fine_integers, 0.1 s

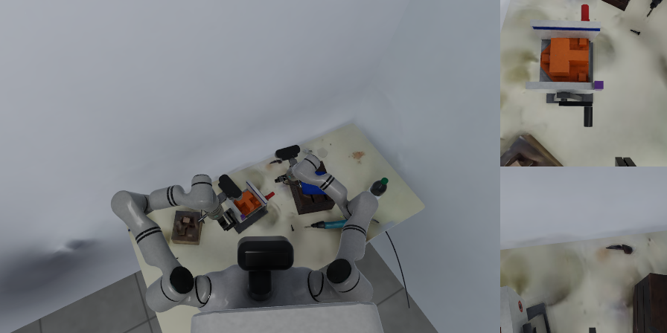R 494 -153 195, 40 9 -91, 30 -95 3, 61. L 256 116 281, 8 -12 -99, -81 -59 0, 4. Camera -146 48 1287, 54 -4 -84, -4 -100 2
49412,-15268,19520,-30054,-4657,-6493,6109,25588,11615,28082,27346,-13954,1943,385

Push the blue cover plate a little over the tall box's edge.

51097,-17891,19205,-30081,-3966,-7011,6122,26238,10777,27059,27331,-13963,1959,304
